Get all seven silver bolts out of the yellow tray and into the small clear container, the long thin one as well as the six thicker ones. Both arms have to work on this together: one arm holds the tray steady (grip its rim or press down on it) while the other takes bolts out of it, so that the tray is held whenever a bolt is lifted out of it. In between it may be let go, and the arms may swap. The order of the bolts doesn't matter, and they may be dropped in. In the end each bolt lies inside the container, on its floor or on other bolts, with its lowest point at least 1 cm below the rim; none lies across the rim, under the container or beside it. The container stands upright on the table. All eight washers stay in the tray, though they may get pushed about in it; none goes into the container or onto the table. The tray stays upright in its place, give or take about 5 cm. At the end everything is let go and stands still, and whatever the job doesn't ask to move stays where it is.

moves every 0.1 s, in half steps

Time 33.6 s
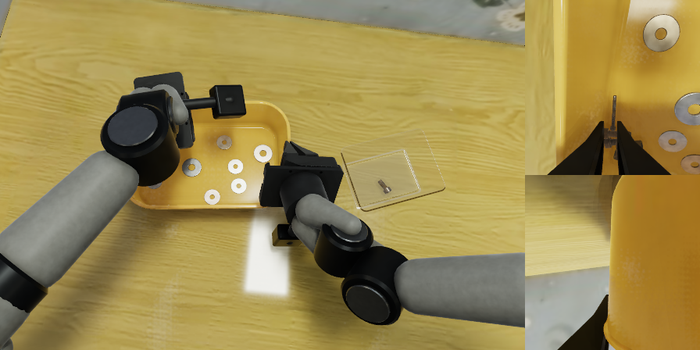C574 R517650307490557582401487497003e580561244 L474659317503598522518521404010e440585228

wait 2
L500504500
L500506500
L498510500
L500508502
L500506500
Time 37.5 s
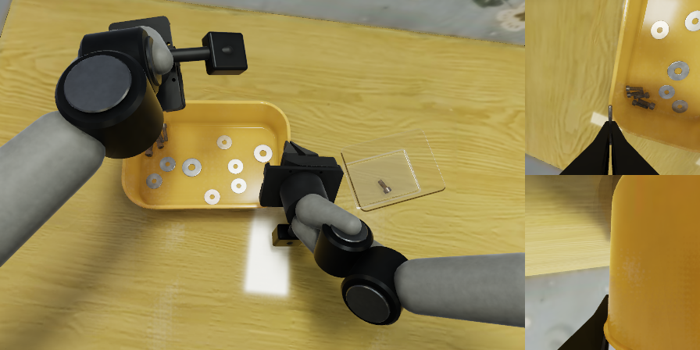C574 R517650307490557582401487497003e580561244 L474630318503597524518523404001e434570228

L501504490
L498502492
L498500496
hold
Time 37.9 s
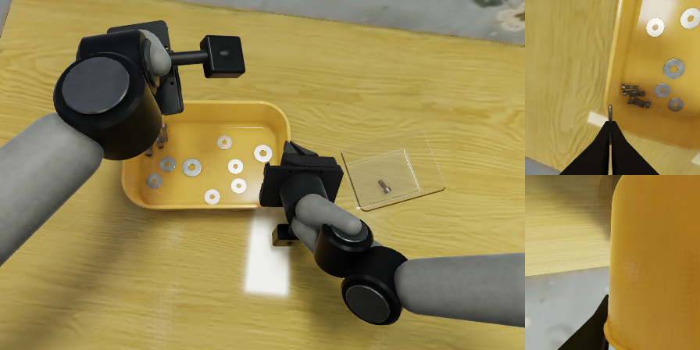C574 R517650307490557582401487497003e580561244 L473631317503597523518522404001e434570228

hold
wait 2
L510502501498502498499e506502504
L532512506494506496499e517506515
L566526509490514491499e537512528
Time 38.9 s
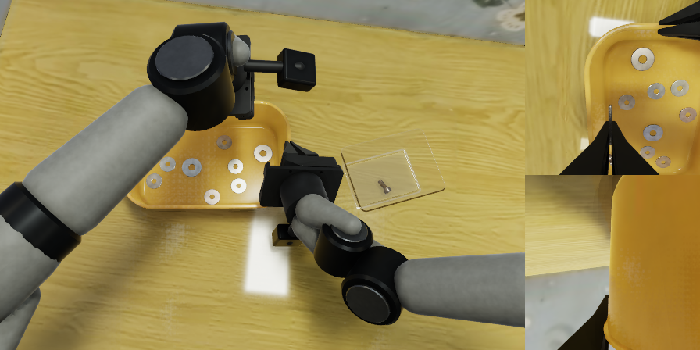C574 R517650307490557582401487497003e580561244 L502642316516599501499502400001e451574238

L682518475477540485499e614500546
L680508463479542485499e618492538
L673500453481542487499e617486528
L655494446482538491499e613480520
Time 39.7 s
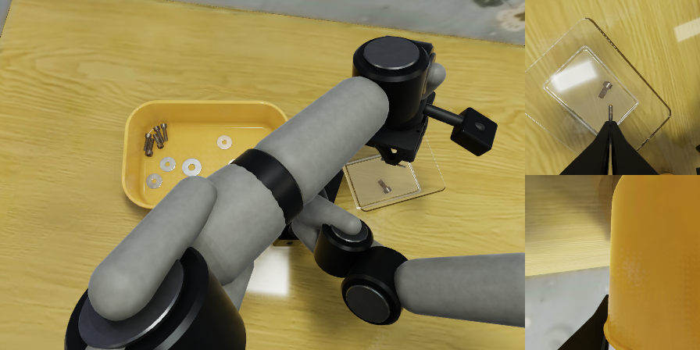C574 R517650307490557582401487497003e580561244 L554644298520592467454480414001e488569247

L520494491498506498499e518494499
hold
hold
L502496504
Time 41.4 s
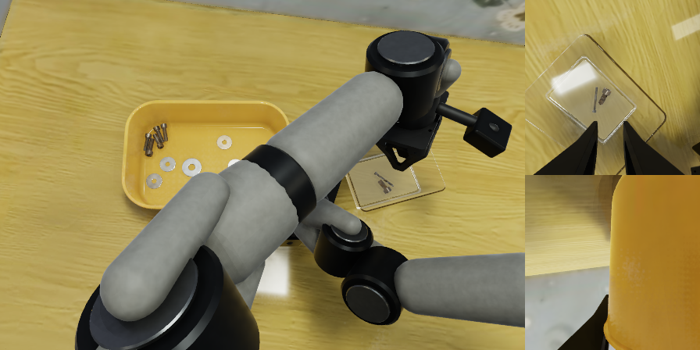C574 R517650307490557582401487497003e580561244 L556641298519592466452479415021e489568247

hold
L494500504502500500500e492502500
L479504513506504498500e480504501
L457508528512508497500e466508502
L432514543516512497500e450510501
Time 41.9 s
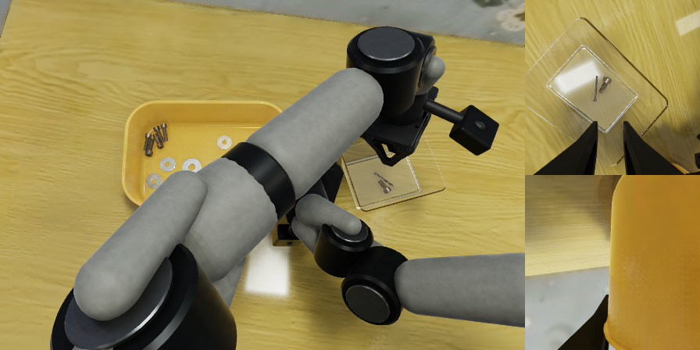C574 R517650307490557582401487497003e580561244 L550642300519593469448483417021e485568247

L409514553522516497500e438512499
L395510557526520497500e424512496
L377512552526522499500e416512492
L365510547528524501500e411508485
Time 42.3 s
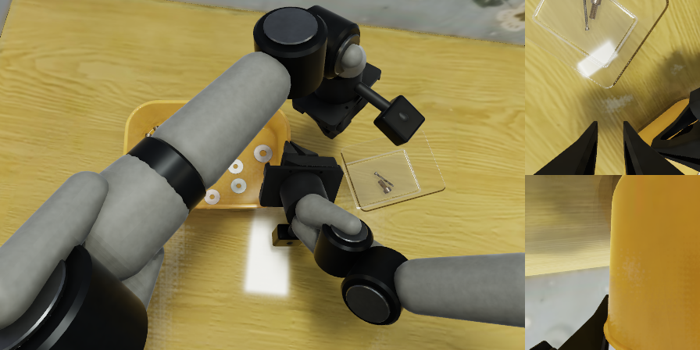C574 R517650307490557582401487497003e580561244 L529643311516597483434498425021e470570246

L356506537528526503500e407504479
L353500524526528505500e407500473
L349496516524530509500e409496469
L352492504519530511500e416494466
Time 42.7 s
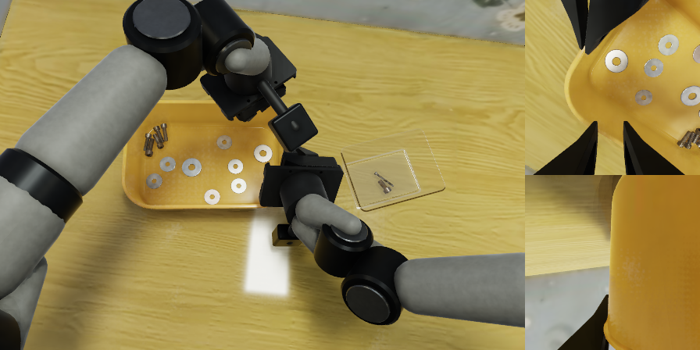C574 R517650307490557582401487497003e580561244 L500641315508600498418505442021e453569241

L362492491515528511500e424490462
L373492483511526513500e432488462
L389492478509524512500e442488465
L409490479507520510500e453488470
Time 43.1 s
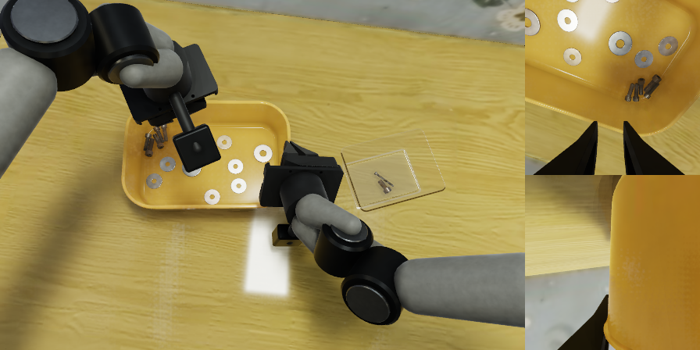C574 R517650307490557582401487497003e580561244 L476638311499600505409501459021e440566234

L433494481504516506500e467492476
L461498488502510504500e481496485
L486502495e492500494
L502504498
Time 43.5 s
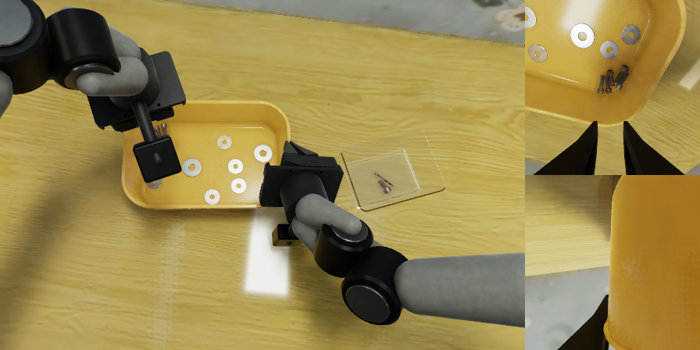C574 R517650307490557582401487497003e580561244 L468637309496600506407498464021e436565231

L504504498
L504504498
L504504500
L504504500
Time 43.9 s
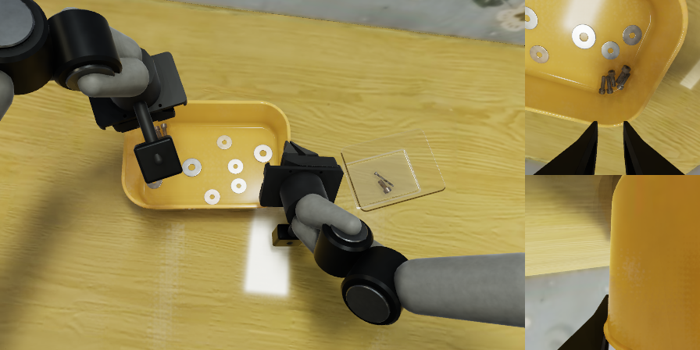C574 R517650307490557582401487497003e580561244 L468637309496600506407498464021e436565231

hold
hold
hold
L500512500
L500524500
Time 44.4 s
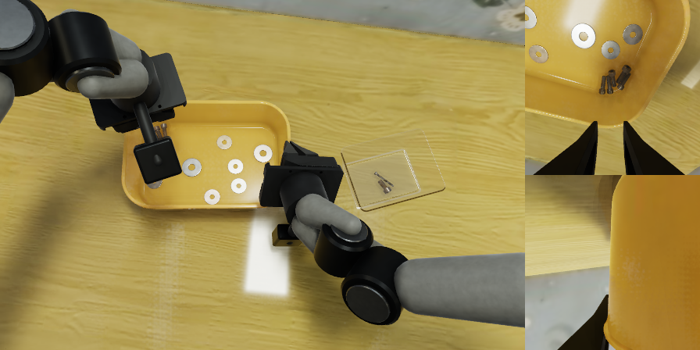C574 R517650307490557582401487497003e580561244 L468638310496600507406499465021e436566231

L504532498
L504532498
L502530500
L502530500
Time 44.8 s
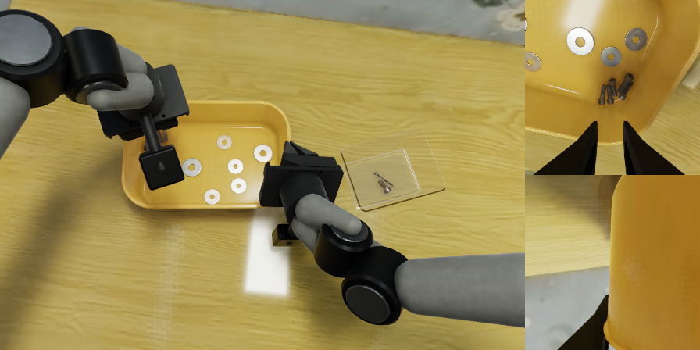C574 R517650307490557582401487497003e580561244 L468644309496600507406499465021e437569232

L504520498
L504518498
L504518502
L504524500
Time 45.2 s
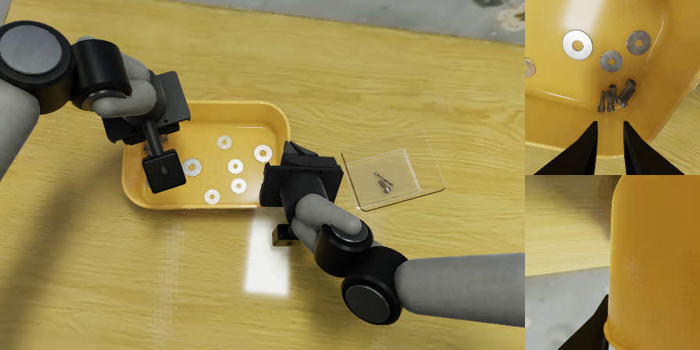C574 R517650307490557582401487497003e580561244 L469648309496600507406499465021e438571232

L504524498
L502520500
L502516500
L504514500
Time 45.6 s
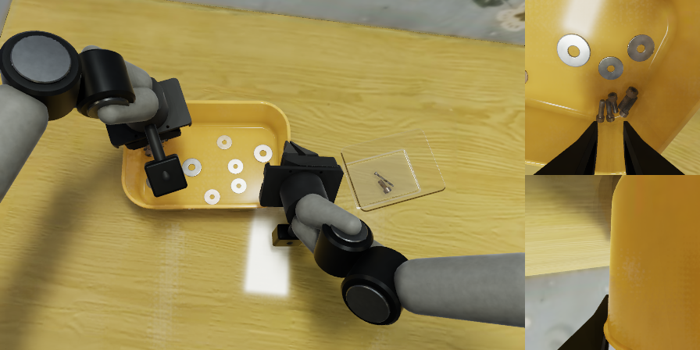C574 R517650307490557582401487497003e580561244 L468652309496600507406499465021e439573232

L504514500
L504512500
L502512500
L502510500
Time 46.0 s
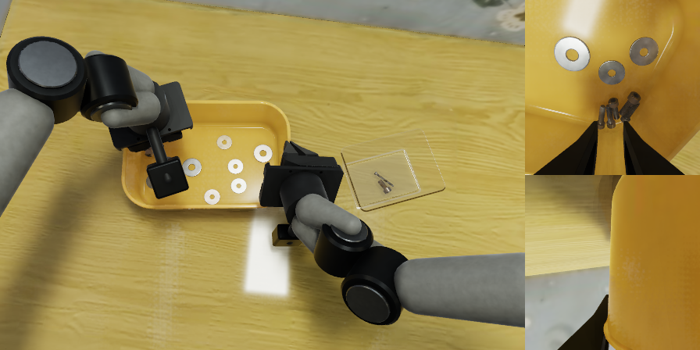C574 R517650307490557582401487497003e580561244 L469654309496600507406499465021e440574233

L502510500
L504510500
L504510500
L504510500
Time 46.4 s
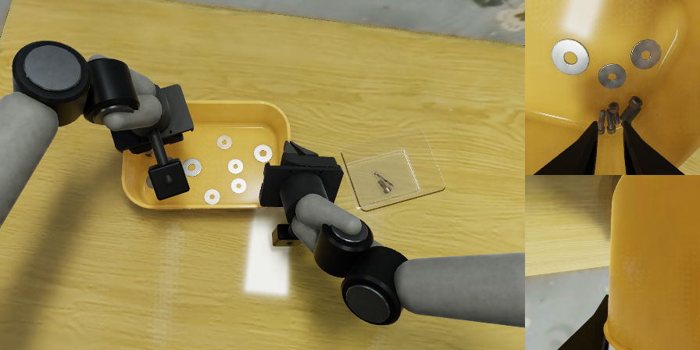C574 R517650307490557582401487497003e580561244 L469656309496600507406499465021e441575233

L502510500
L502510500
L502510500
L502510500
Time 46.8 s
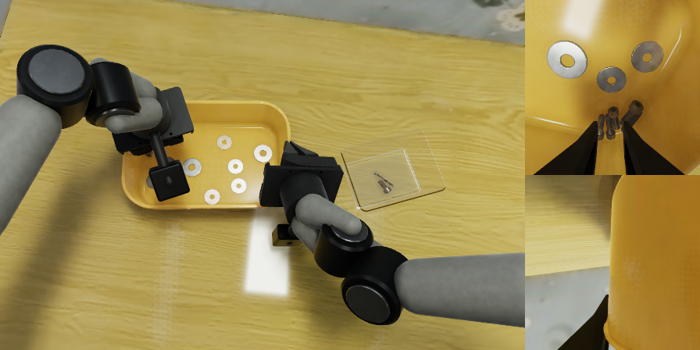C574 R517650307490557582401487497003e580561244 L469658309496600507406499465021e441576233

L504508500
L502506500
hold
hold
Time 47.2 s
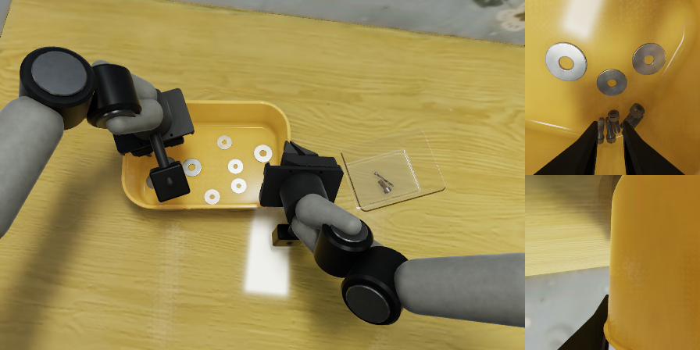C574 R517650307490557582401487497003e580561244 L469659309497600506406499465021e442577233

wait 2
L502502496
L504502494
L502504492
L498506496
L498510496
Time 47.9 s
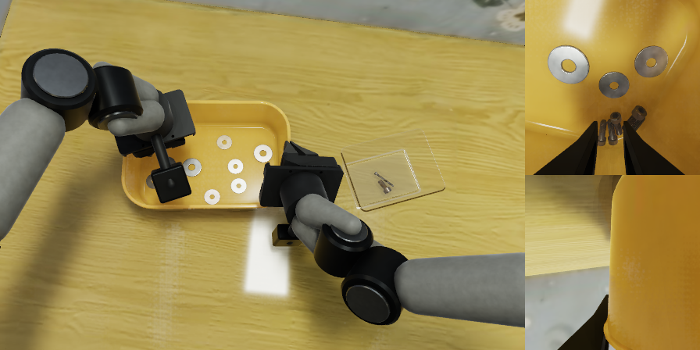C574 R517650307490557582401487497003e580561244 L469659309497600507406500465021e441577233

L500512496
L500510496
L500510496
L500510498
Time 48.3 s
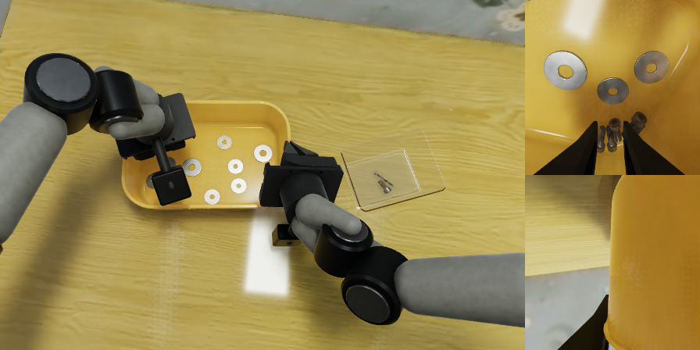C574 R517650307490557582401487497003e580561244 L469661309497600506406499466021e442578233

L500512500
L502512498
L502510498
L500508500
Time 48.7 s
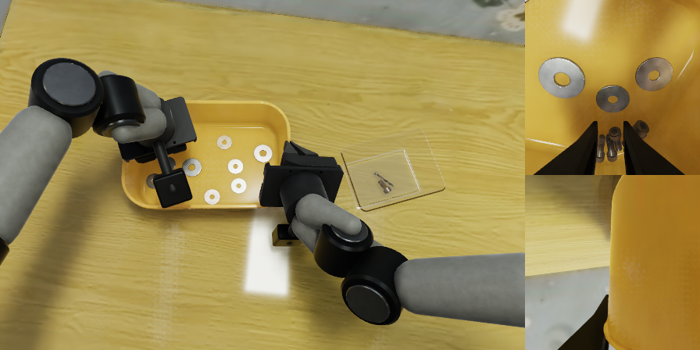C574 R517650307490557582401487497003e580561244 L469663308497600506406499466021e442579233

L500510500
L500506500
L502506498
L502508496
L502510494
L500500500
hold
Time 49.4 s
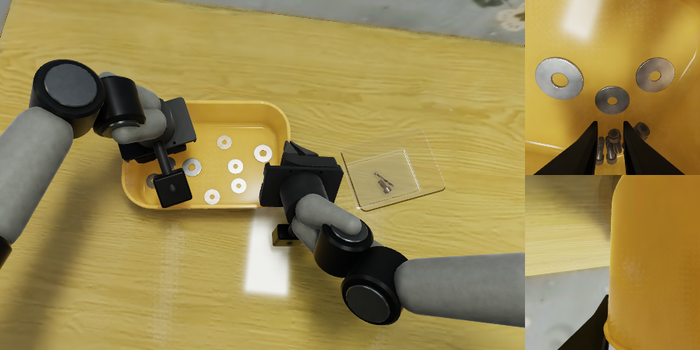C574 R517650307490557582401487497003e580561244 L469664309497600506406499466021e443579233

hold
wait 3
L500502498
L500502498500500500479
L500502498500500500479
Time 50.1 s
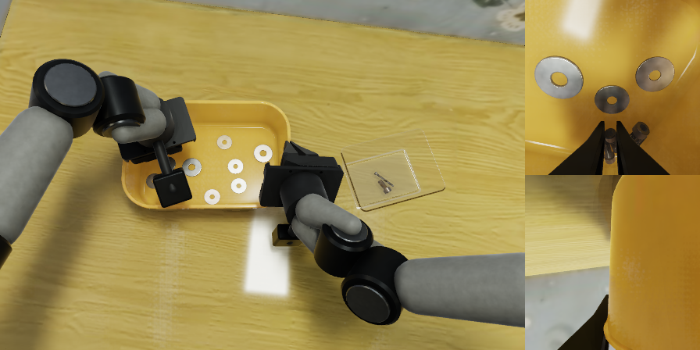C574 R517650307490557582401487497003e580561244 L469664309497600506406499465010e443579233

L502502498500500500491
L502502498500500500491
L500502498500500500491
L500484498
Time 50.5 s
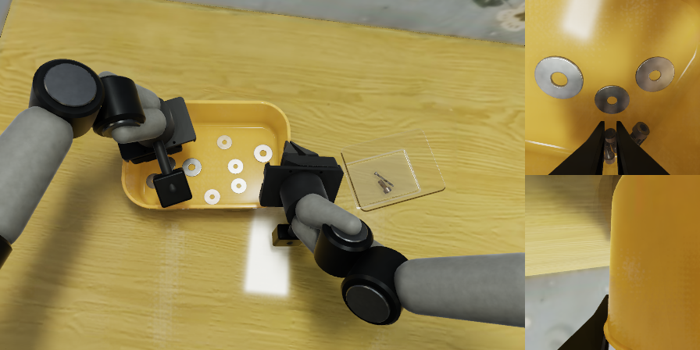C574 R517650307490557582401487497003e580561244 L469663308497600506406500465010e442578233

L500466498
L496426500
L490392505
L487370511
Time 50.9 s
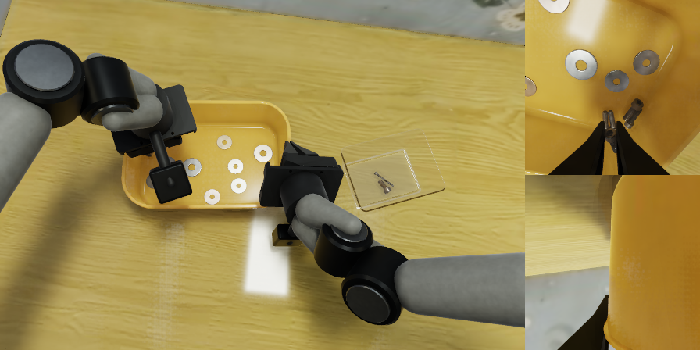C574 R517650307490557582401487497003e580561244 L471649307499600505406501465010e438572231

L488374507
L490428503
L490474503
L494498498
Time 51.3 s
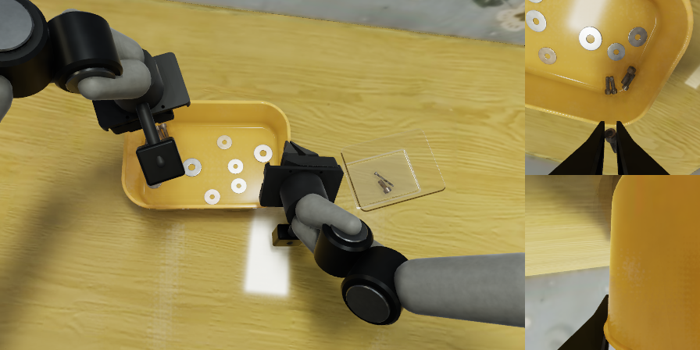C574 R517650307490557582401487497003e580561244 L470636309498600508406501466010e435565231

L494500496
L494500496
L496500498
hold
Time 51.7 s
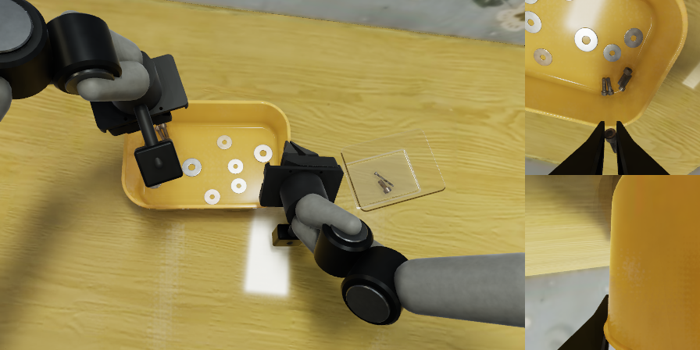C574 R517650307490557582401487497003e580561244 L469637309497600507406500465010e435565231

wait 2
L504500504e504502502
L515502513e513508511
L539504526500498496491e529516522
L562506537500498494491e544524532
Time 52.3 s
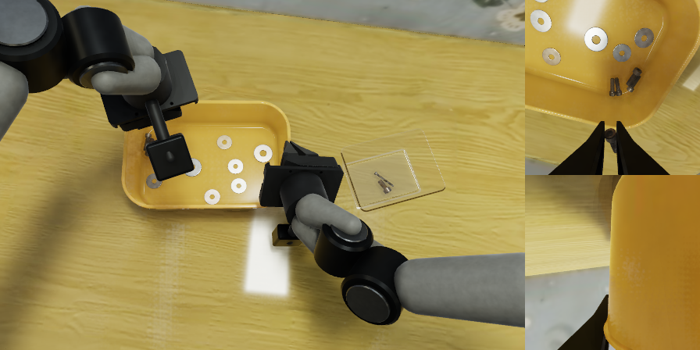C574 R517650307490557582401487497003e580561244 L473637311498600506407500464010e439567233

L580510540500496492491e558528537
L600516537497496490491e572530540
L615518530493496490491e586532542
L631518519489496489491e596528539
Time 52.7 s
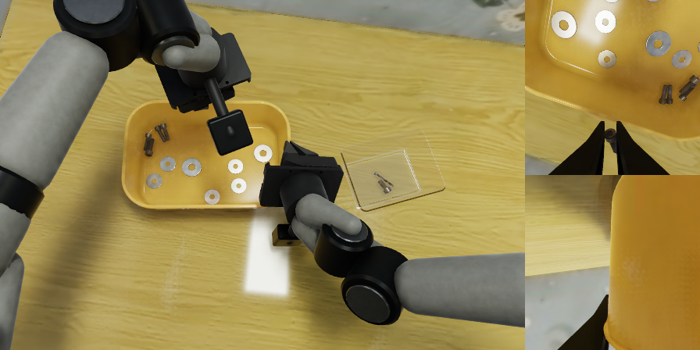C574 R517650307490557582401487497003e580561244 L491641318503600502408504460010e453572241

L648520506487498487491e602524535
L657518490483500485491e607516529
L660516472479502485491e607510522
L660512456479504487491e605502515
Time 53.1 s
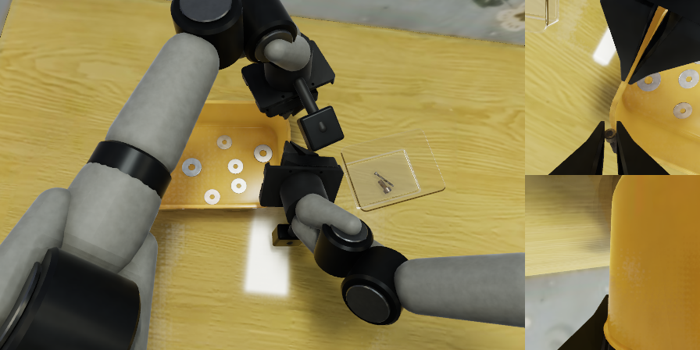C574 R517650307490557582401487497003e580561244 L520645315512599488410506458009e474575247

L657508442479508489491e598496509
L643500437478508491491e592492503
L628496434478508491491e580490500
L605494439482508493491e566490497
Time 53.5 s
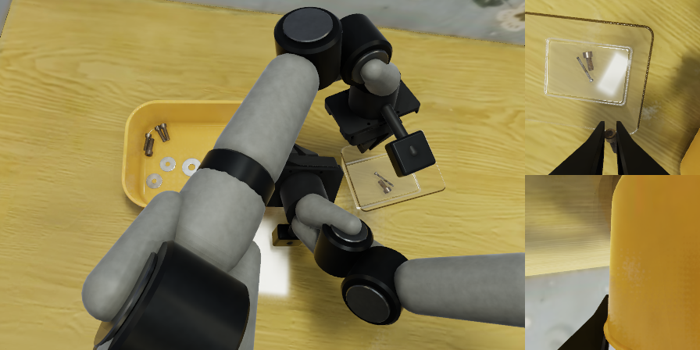C574 R517650307490557582401487497003e580561244 L546645303517595473408505462009e490573247

L579494450486508495491e548492496
L548496470492504498491e530494498
L521498487e512498499
L506502494
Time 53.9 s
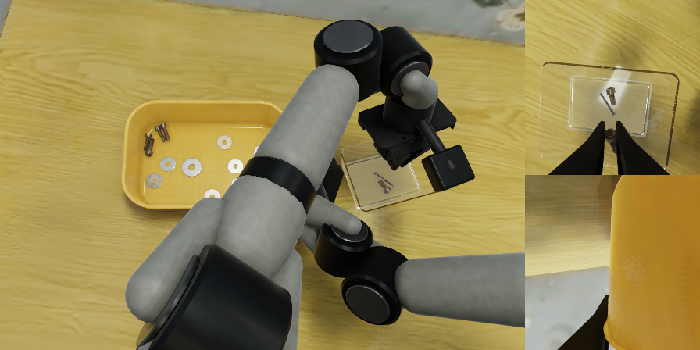C574 R517650307490557582401487497003e580561244 L555644297517593468407505464009e496572247

hold
hold
hold
hold
L500492502500500498518
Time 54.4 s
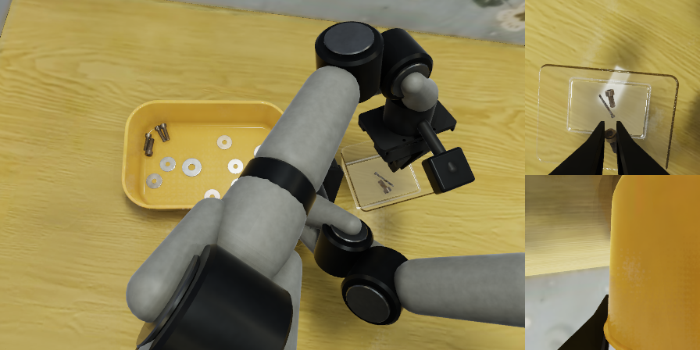C574 R517650307490557582401487497003e580561244 L555645297517593467407505464011e496572247

L500484502500500498518
L500486504502500500515
L502490504e508484502
L502496502
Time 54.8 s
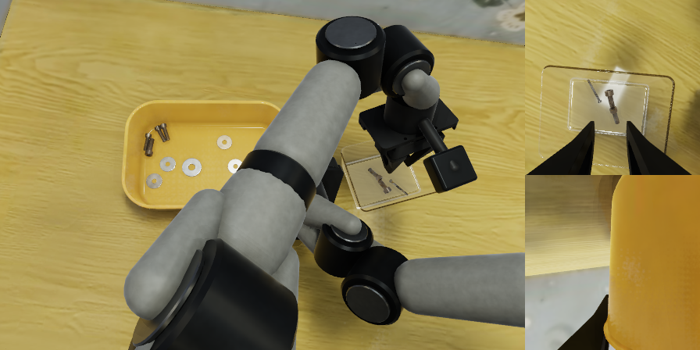C574 R517650307490557582401487497003e580561244 L554643297517593467407504464026e496569247

L502498502
L504496502
L504496502
L504496502
L502498502
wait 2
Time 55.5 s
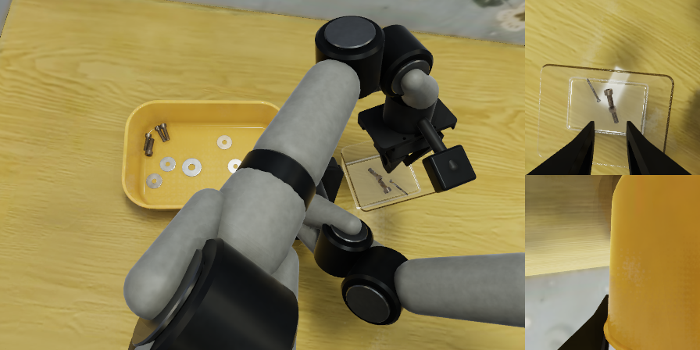C574 R517650307490557582401487497003e580561244 L554643297517593467407504464026e496569247

hold
hold
L494500506e494508500
L473502523506496500500e480512501
L446508539512494503500e462514502
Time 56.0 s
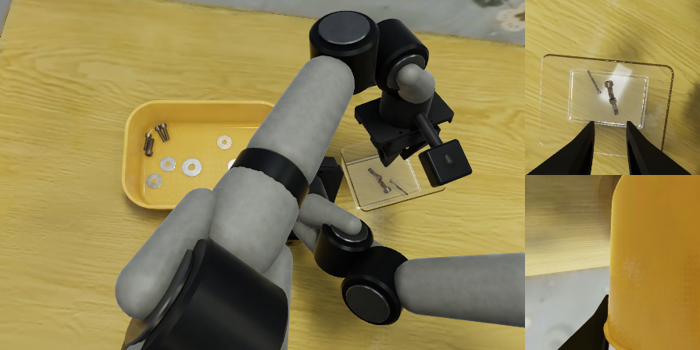C574 R517650307490557582401487497003e580561244 L552643300518594470407506463026e493570247

L411514560516488505500e444518503
L382510576522484507500e426520502
L366506575526486509500e410520497
L350506566527488513500e400518491
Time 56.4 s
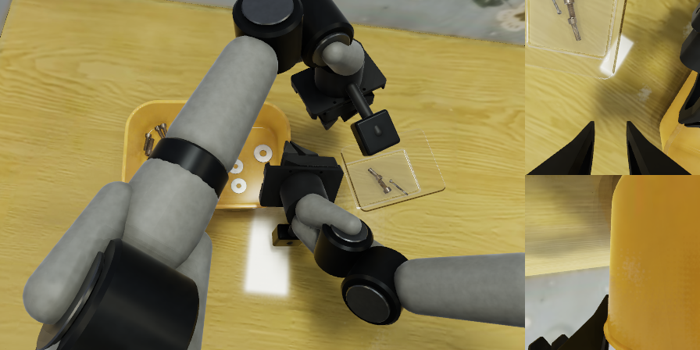C574 R517650307490557582401487497003e580561244 L529643315515598488410508456026e478573247

L343502554527488513500e393514482
L340500538525492513500e387506474
L343496522523494513500e388500466
L354494503519496513500e392494460
